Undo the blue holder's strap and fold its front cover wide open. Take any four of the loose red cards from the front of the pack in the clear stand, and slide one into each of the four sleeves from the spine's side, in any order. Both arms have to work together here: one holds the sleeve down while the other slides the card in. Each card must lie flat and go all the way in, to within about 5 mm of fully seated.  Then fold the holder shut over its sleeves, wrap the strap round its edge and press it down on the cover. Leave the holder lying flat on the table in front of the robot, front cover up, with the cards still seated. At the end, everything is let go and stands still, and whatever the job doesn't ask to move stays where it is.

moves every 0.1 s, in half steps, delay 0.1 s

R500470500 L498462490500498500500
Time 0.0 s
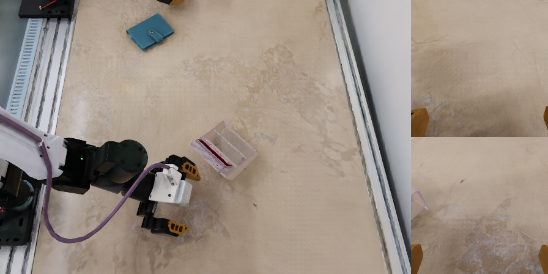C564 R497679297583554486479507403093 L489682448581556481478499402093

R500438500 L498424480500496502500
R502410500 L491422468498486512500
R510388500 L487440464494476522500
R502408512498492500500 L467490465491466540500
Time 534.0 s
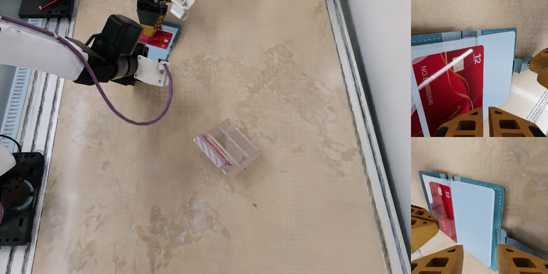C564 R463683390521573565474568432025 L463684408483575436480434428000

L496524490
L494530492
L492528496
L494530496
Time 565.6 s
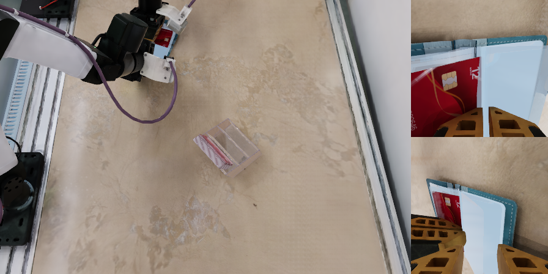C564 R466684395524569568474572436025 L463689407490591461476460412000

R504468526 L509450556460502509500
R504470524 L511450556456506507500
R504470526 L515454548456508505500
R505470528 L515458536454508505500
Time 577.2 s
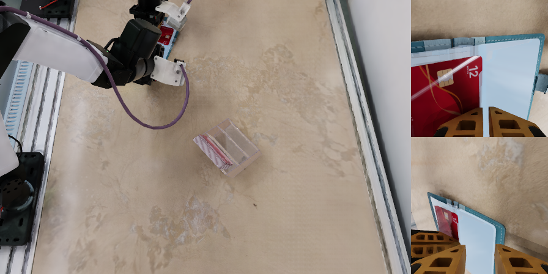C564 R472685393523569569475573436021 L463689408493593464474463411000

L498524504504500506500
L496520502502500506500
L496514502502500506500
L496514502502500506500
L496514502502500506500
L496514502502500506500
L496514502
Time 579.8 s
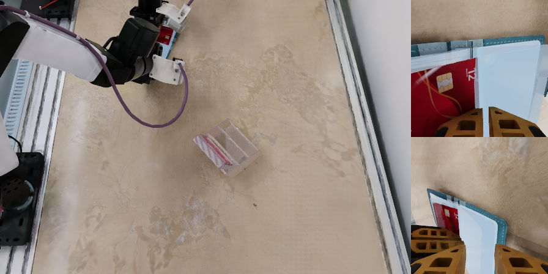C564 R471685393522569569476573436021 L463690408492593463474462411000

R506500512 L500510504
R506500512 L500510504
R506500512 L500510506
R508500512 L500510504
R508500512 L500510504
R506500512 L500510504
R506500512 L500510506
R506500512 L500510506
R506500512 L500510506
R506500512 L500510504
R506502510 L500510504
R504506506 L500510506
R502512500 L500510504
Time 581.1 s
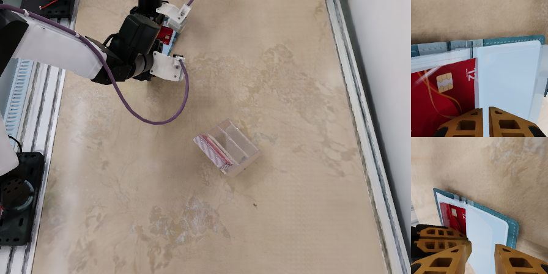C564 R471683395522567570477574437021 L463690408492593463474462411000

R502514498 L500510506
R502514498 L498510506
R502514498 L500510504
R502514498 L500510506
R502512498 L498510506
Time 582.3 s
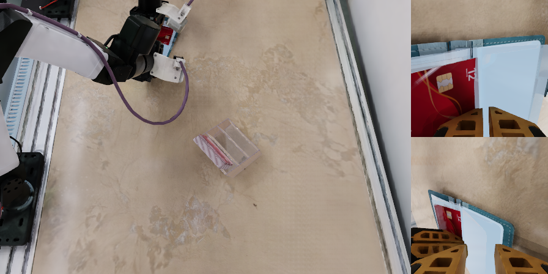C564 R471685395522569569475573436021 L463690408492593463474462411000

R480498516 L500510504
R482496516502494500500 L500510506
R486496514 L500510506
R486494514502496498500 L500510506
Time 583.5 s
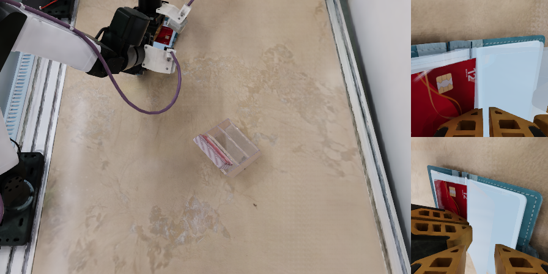C564 R465685400519569570480573434021 L463690408492592463474462411000

R500490508 L500510506
R500490508 L500510506
R500490508 L500510506
R500490508 L500510506
R500490508 L500510506
R500490508 L500510506
R500490508 L500510506
R500492508 L500510506
R500492506 L500510506
R500492506 L500510506
R500492506 L500510506
R500492506 L500510506
R500492506 L500510506
R502492506 L500510506
R502494504 L500510506
R504494504 L500510506
R502494504 L500510506
R504492504 L500510506
R504494504 L500510506
R502494504 L500510506
R504492504 L500510506
R504494504 L500510506
R502494504 L500498506
R502494504 L500488506
R504494504 L500474506500500504500
R504496502 L500462508496500504500
R506494496498510502500 L504454520484500506500
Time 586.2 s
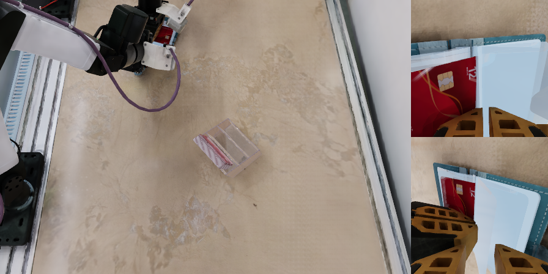C564 R465683402519567572482574435021 L463690408491593464475463411000

R508494492496518504500 L509448530474502508500
R510488494496518506500 L515448548464502509500
R518484490494514504500 L517448554456504507500
R524480490494512502500 L511458556452506509500
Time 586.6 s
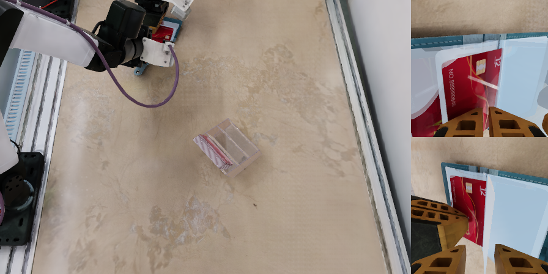C564 R465681404521566572479575437021 L465686415489589456479455413000

R524482490492510502500 L505470556450510511500
R526486490490508504500 L499472542458510509500
R526490492490508504500 L497470528466510503500
R528498495490508504505 L494464506474510502500
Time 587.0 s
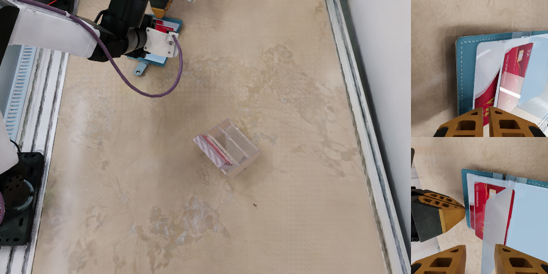C564 R468676408522564573480577439021 L468686427485581443482441421000

R526510494488508506505 L494466494480508500500
R528524495486508508500 L494470490484504502500
R528538493484508510500 L494472492486502502500
R526546492482508510500 L496474492486500504500
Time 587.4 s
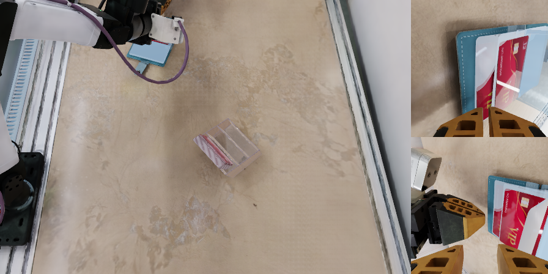C564 R471670413523562575481579441025 L468685428483578440478438425000

R526550492482508510500 L496474492488498504500
R526550492484508510500 L498474492488498504500
R526552492486508508500 L498474492488498502500
R524554490486508508500 L498474492488498502500
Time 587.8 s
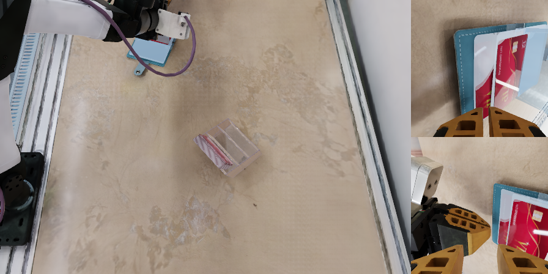C564 R474672417523563574480578440025 L468685428483578440478438425000

R522554486486508508500 L498474492488498502500
R520548482486508508500 L498474492488498502500
R518546480488508506500 L498474492488498502500
R518546482488508506500 L500476494490498502500
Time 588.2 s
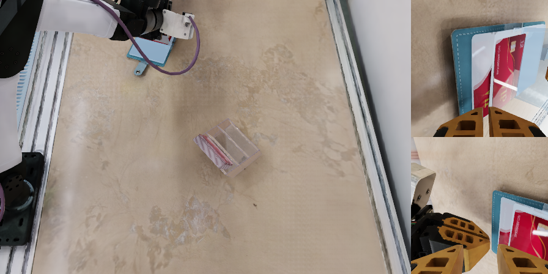C564 R476675420522564574480577439025 L467684427483577439479436426000

R516548480488508506500 L502482498492498500500
R516548482488508506500 L500488498
R516546480488508504500 L500492500
R518538480490508504500 L500492500
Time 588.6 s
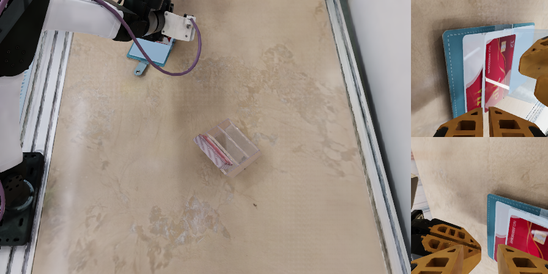C564 R477678420522565573479576438025 L468683427483575436480434428000

R518534478490508504500 L500494500
R516528478492508504500 L500494500
R516528478492508504500 L500494500
R514530476492508504500 L500494502
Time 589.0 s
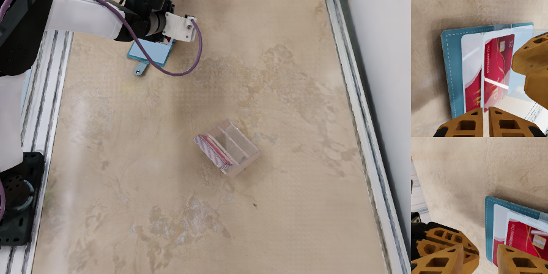C564 R477678421522565572479576438025 L467682427483575436480433428000

R514530476490508504500 L500494502
R514530476490506504500 L500494502
R514530476490506504500 L500494500
R514530476490508504500 L500494500
R512532476490506504500 L500494500
R512532476490506504500 L500494500
R514532474490508504500 L500494500
R512532476490508504500 L500494500
R512532474490508504500 L502496500
R514532474490508504500 L502496500
R514532474490508504500 L502496500
R514532474490508504500 L502496500
R514532474490508504500 L502496502
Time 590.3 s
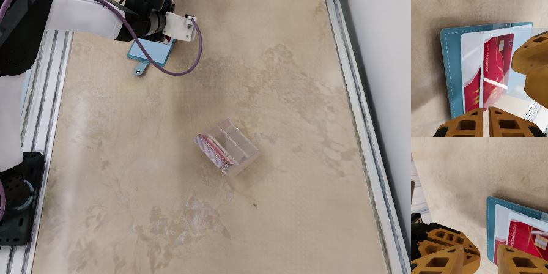C564 R477678421522565573479576438025 L467682427482574435480433428000

R514532474490508504500 L502496500
R508530478490506504500 L502496500
R508526480492504504500 L502496500
R504520482494504504500 L502496500
R502516484494502504500
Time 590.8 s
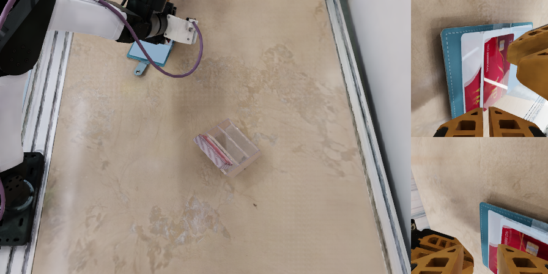C564 R478680420523566571477575437025 L467682427482574435480433428000

R500514486494502504500
R498514486494502504500
R498514486494502504500
R500514488
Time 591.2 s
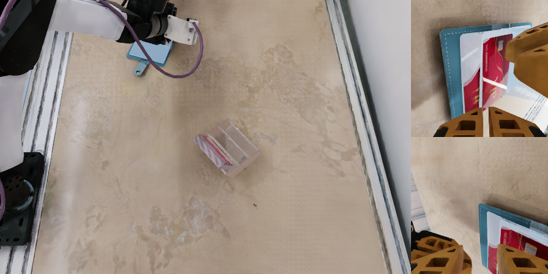C564 R478680420523567571477575437025 L467682427483574435480433428000

R498514486
R496492484496500504500
R496468480
R491458466496498504500
R485444458496498504500
R481428444502498498500
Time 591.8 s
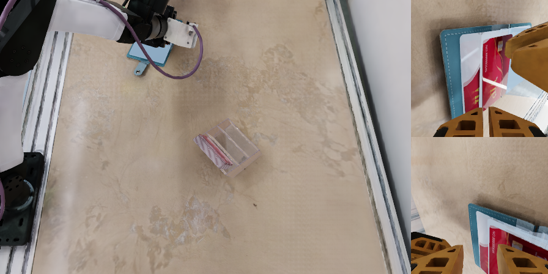C564 R478681417522570568475572435025 L467682427483574435480433428000

R471428431506496496500
R465454419504496498500
R467474423502494498500
R471484439504492498500
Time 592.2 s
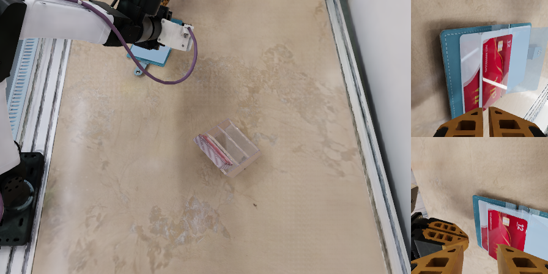C564 R476674407525569568473572436025 L467682427483574435480433428000

R473484456506490496500
R477480468508488494500
R480476476510488494500
R482472480510490494500
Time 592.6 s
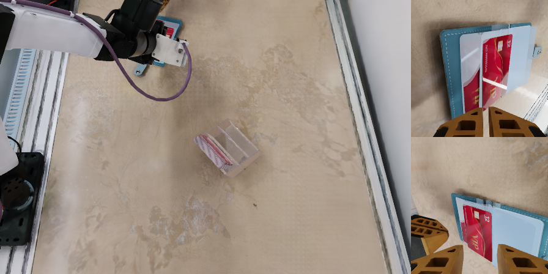C564 R474676399524571566472570435025 L467682427483574435480433428000

R482474482510490494500
R482474484510490494500
R482474484510490494500
R484474488508490494500
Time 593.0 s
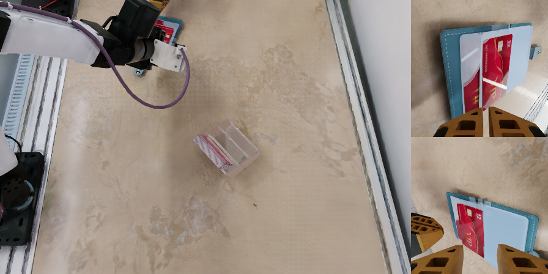C564 R473677396524571566472571435025 L467682427483574435480433428000

R486472492508490494500
R486470498510490494500
R488474496508492496500
R488478496506494498500
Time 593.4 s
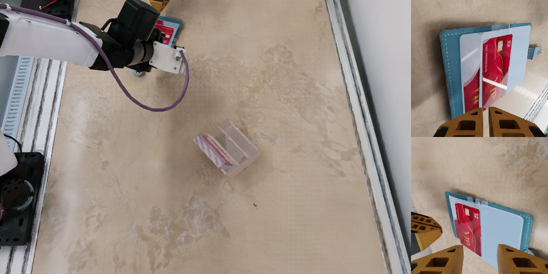C564 R473677395524571567473571435025 L467682427483574435480433428000

R488478496506494498500
R488478496506494498500
R488478496506494498500
R488478496506494498500
R488478496506494498500
R488480496504494498500
R492486498504494498500
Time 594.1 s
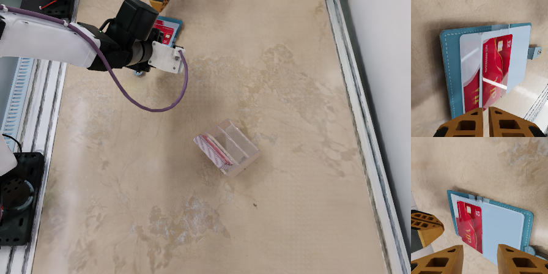C564 R472676395524570568473572436025 L467682427483574435480433428000

R494494498
R496502498
R496502498
R496502498
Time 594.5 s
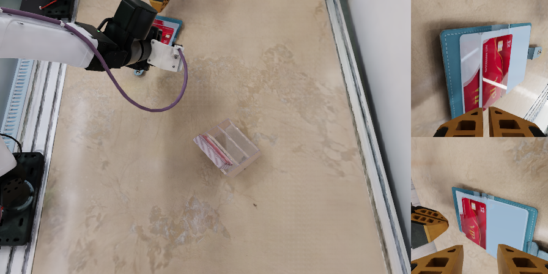C564 R471674395524569569475573436025 L467682427483574435480433428000

R496502498
R496502498
hold
hold
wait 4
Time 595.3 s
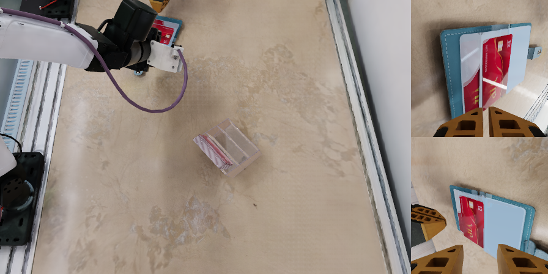C564 R471675395523569569475573436025 L468682427483574435480433428000

R500518498500498500496 L493504472514500496500
R498538494 L487506444530500491500
R498538496 L487510448528500491500
R500548498 L487520444534496491500
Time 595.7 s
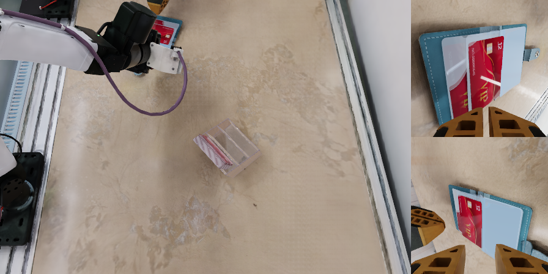C564 R471676394523568569476573436022 L466680421484578440476437426000

R502554500 L495534454538488493500
R502554498 L497538468536488495500
R500556498 L499538468534490491500
R502550502 L506542478534488489500
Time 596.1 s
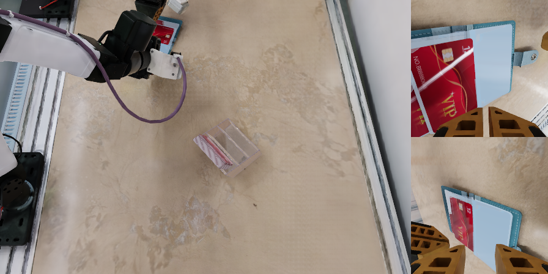C564 R471680393523567570477574437022 L463681412485586451472448419000

R502544504 L508538488528488489500
R498540500 L506542492522490490500
R498534500 L508546500516490494500
R498532500 L506546502514492494500
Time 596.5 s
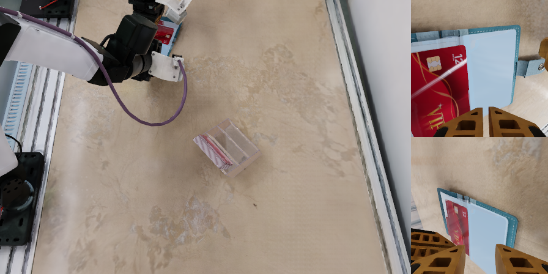C564 R471682394524567571477574437022 L462684408488590459474457414000

R498530500 L506546500512494496500
R498528498494502504500 L504550502510496496500
R498528498494502504500 L502548504510496498500
R500528498494502504500 L500552506510496498500
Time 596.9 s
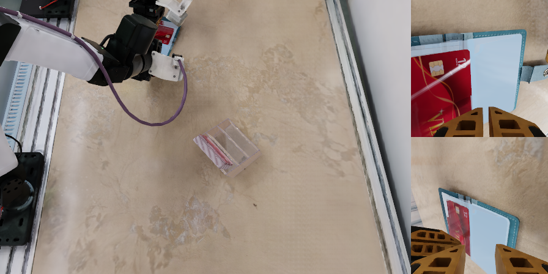C564 R471681394524566571477575438022 L463685408490591460475459413000

R500528498494502504500 L500554504510498500500
R498528498494502504500 L500552504510498500500
R498528498494502504500 L500548504510498500500
R500528498494502504500 L500542506510498498500
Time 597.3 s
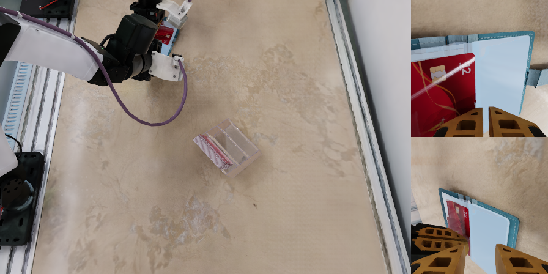C564 R471681394524566571477575438022 L463687408490591460475459412000

R498528498494502504500 L500534504508498498500
R500528498494502504500 L498530504506500500500
R500528498494502504500 L498530504506500500500
R498528498494502504500 L498530504506498500500
R498528498494502504500 L500530502506498498500
R498528498494502504500 L500530502506498500500
R500528498494502504500 L500530504506498500500
R500528498494502504500 L500530504506498500500
R500528498494502504500 L500530502506498498500
R500526498496502504500 L500530504506498498500
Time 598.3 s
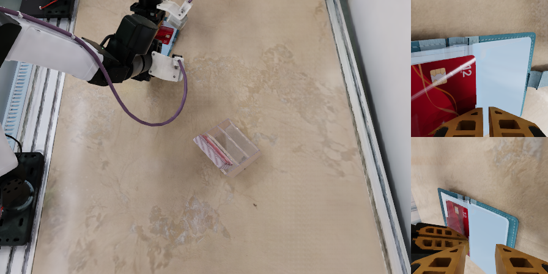C564 R471682394524567571477575437022 L463688408490591460475459412000

R500526498496502504500 L500530504506498500500
R500520498 L498530504506498500500
R500512500 L500530504506498500500
R500512500 L500530502506498498500
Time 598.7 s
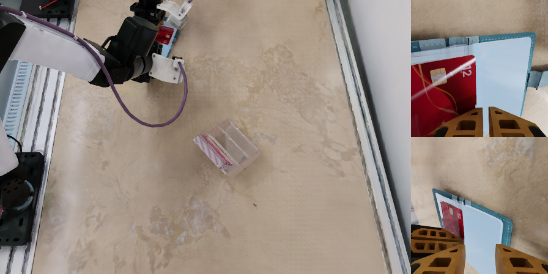C564 R471683394523567570477574437022 L463688408490591460475459412000

R500512500 L500530502506498500500
R500512500 L500530504506498500500
R500512500 L500530504506498500500
R500512500 L500530504506498500500
R500512500 L500530502506498500500
R500508500 L500530504506498498500
L498528504506500500500
L498526504506500500500
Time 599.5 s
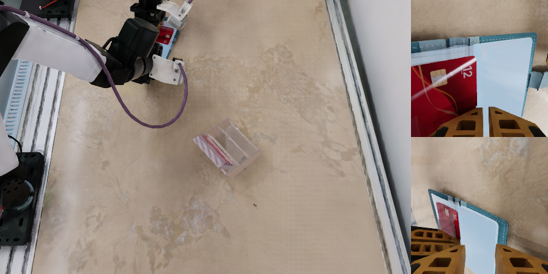C564 R471685393523568570476573436022 L463688408490591460475459412000

L498524504506498500500
L500524504506498500500
L498524504506498500500
L498524504506500500500
L498524504506500500500
L500530504506500500500
L500534506506500500500
L500534506506500500500
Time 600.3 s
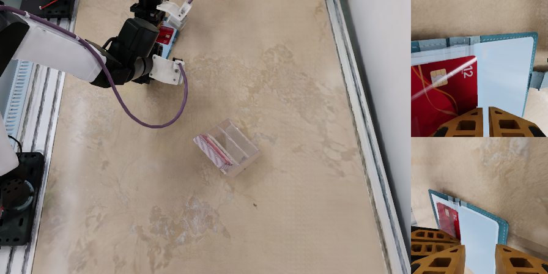C564 R471685394523568570476573436022 L463688408490591460475459412000

L498530506506500500500
L498524506506500500500
L498520504506498500500
L498520504506498500500
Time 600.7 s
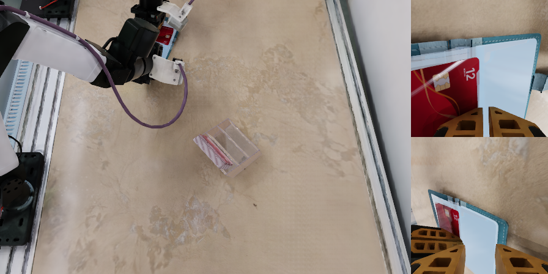C564 R471685393523568570476573436022 L463689408490591460475459412000

L498520504506498500500
L500520504506498498500
L500520504506500498500
L500520504506500498500
L500520504506500498500
L500520504506498498500
L500520504506498498500
L498520504506498500500
L498518504506498500500
L498518506506500500500
